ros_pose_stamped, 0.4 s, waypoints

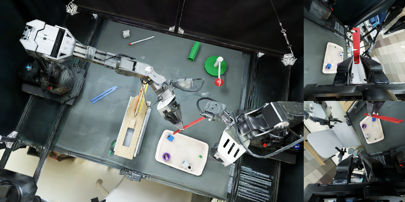R -166 -213 354, -43 26 -86, 73 -46 -50, 21. L -92 -116 248, -59 -75 -31, -54 9 84, 20. Camera -204 -40 936, 24 7 -97, 26 -97 0
right_pose: {position: {x: -0.1657, y: -0.2126, z: 0.3537}, orientation: {x: -0.845, y: -0.466, z: 0.132, w: 0.225}}
right_gripper: {position: 0.0214}
left_pose: {position: {x: -0.0916, y: -0.1157, z: 0.2484}, orientation: {x: 0.673, y: -0.446, z: -0.051, w: 0.587}}
left_gripper: {position: 0.0202}

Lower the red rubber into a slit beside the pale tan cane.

right_pose: {position: {x: -0.1620, y: -0.2076, z: 0.3514}, orientation: {x: -0.777, y: -0.595, z: 0.053, w: 0.201}}
right_gripper: {position: 0.0208}
left_pose: {position: {x: -0.0913, y: -0.1166, z: 0.2435}, orientation: {x: 0.676, y: -0.445, z: -0.054, w: 0.585}}
left_gripper: {position: 0.0000}
